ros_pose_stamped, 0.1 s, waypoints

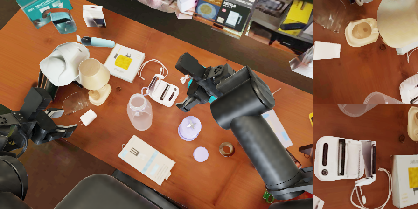R 465 90 96, -5 52 -85, 99 11 0, 107. L 176 353 115, 56 -12 -82, -22 -98 0, 63. Camera 169 12 763, 30 18 -94, 53 -85 0
right_pose: {position: {x: 0.4649, y: 0.0900, z: 0.0963}, orientation: {x: -0.641, y: -0.717, z: -0.184, w: 0.203}}
right_gripper: {position: 0.1066}
left_pose: {position: {x: 0.1763, y: 0.3531, z: 0.1154}, orientation: {x: 0.949, y: -0.105, z: 0.297, w: 0.031}}
left_gripper: {position: 0.0631}

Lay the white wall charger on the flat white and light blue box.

right_pose: {position: {x: 0.4653, y: 0.0902, z: 0.0962}, orientation: {x: -0.640, y: -0.717, z: -0.183, w: 0.206}}
left_pose: {position: {x: 0.1759, y: 0.3530, z: 0.1152}, orientation: {x: 0.949, y: -0.104, z: 0.296, w: 0.031}}
left_gripper: {position: 0.0623}
